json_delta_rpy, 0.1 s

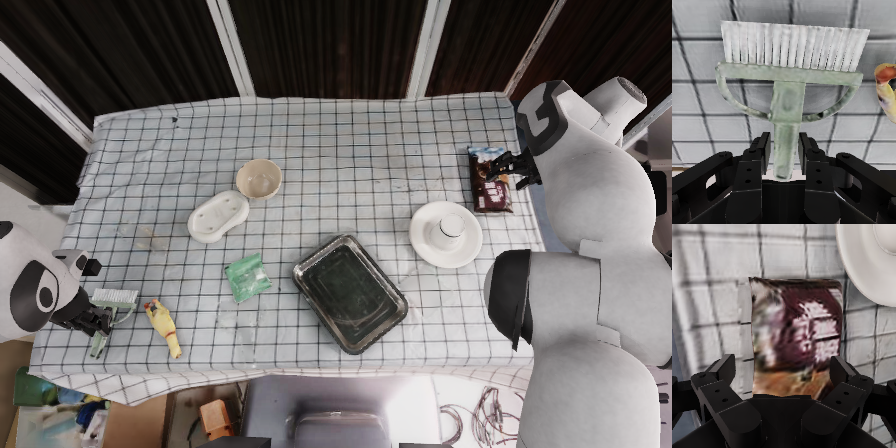R 697 -424 40, -3 32 -95, 6 95 32, 85. L 311 517 50, -29 0 -96, 2 -100 -1, 25. Camera 214 -24 861, 40 3 -92, 3 -100 -2

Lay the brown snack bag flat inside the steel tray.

{"right": {"position": {"x": 0.2, "y": 5.3, "z": -0.9}, "rotation": {"roll": -0.9, "pitch": 0.1, "yaw": 0.0}}, "left": {"position": {"x": -0.2, "y": -0.3, "z": -1.1}, "grip": 0.00}}
